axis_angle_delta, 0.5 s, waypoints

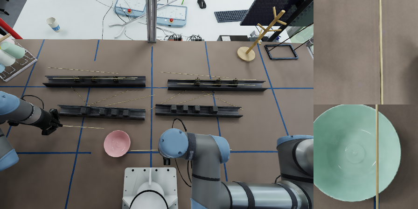R 204 -72 114, 0 0 -100, -100 1 0, 2. L 334 468 86, 0 1 -100, 100 -7 0, 2. Camera 164 -16 808, 37 -2 -93, -1 -100 2

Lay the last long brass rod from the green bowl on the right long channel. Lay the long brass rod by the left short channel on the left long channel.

right position: 9.3 -5.7 0.0; rotation: -0.18 0.00 -0.98 0.1; gripper: 0.0
left position: 6.9 -4.2 3.4; rotation: -0.57 0.03 0.82 0.8; gripper: 0.0
